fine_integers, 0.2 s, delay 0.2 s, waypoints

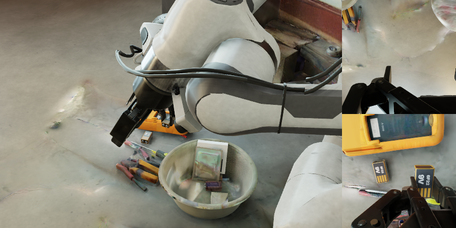R 504 -103 97, 0 -2 -100, -100 -5 0, 26. L 346 319 402, 49 -1 -87, -2 100 -3, 87. Camera -38 843 896, 40 -71 -58, -87 -49 0
50430,-10339,9698,22660,-21505,234,2603,34622,31949,40238,-362,26345,-269,8747

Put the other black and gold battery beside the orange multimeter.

52203,-10021,4481,24554,-19564,-21,0,34623,31947,40241,-360,26345,-269,8754
